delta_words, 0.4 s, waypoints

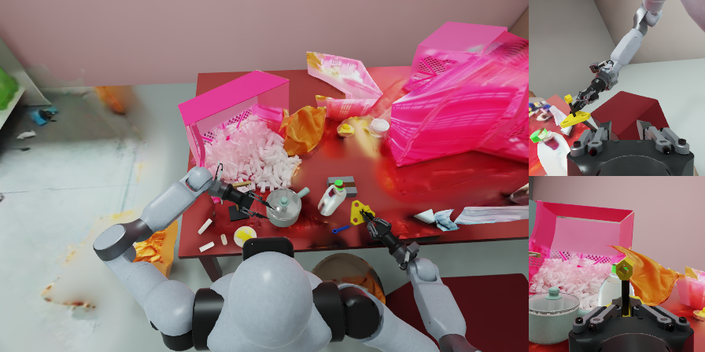R 398 1040 535, -54 3 84, 83 -12 54, 11. L 27 975 492, 90 25 -36, -44 41 -80, 37. Camera 1256, 0 83 56, 100 0 0

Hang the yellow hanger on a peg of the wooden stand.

R left 119 up 40 near 51 tipaway 4 ccw 25 tipright 5 close 11 L right 1 down 1 near 1 tipaway 0 close 1
